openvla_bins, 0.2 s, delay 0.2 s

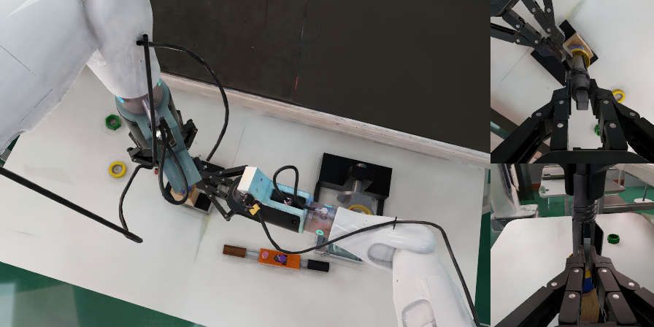R -105 31 791, -92 -27 29, 36 -87 34, 6. L -135 -2 733, 0 36 93, -87 46 -18, 20. Camera 931, 0 -35 -94

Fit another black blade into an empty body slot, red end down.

128 128 128 128 128 128 0 127 128 128 128 127 128 0
